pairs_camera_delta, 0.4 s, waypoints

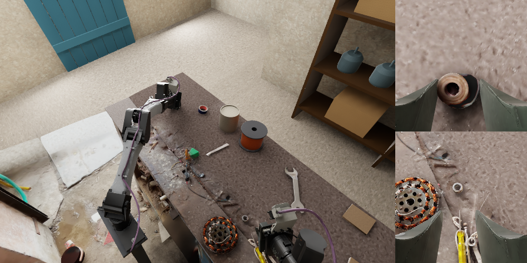R 207 301 691, -19 -35 92, 98 -15 15, 41. L -127 -166 1307, 35 -28 89, 92 27 -28, 51. Camera 845, 0 -70 -72

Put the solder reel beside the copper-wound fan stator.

R: position x=+0 y=+0 z=+0 rotation rx=+0.1 ry=+0.0 rz=+0.0 grip=+1 | L: position x=+27 y=-5 z=-100 rotation rx=+3.5 ry=+7.1 rz=+5.9 grip=-33
